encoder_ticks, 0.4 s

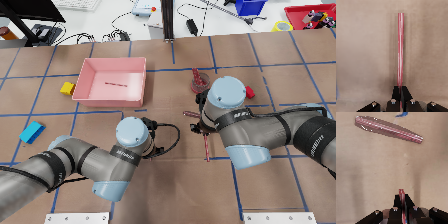R joints 104 -84 124 -130 -91 14, 401 -137 87, 0 0 -100, 1 -100 0, 7. L joints -112 -101 -132 -39 90 -22, 331 93 21, -3 0 -100, 0 -100 0, 5. Camera 221 -17 704, 41 4 -91, -2 -100 -5
3234,1092,3456,564,1017,2205,7,769,900,552,1604,3071,1795,5

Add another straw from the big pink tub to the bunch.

3234,1092,3456,564,1017,2205,4,767,889,549,1618,3070,1792,0
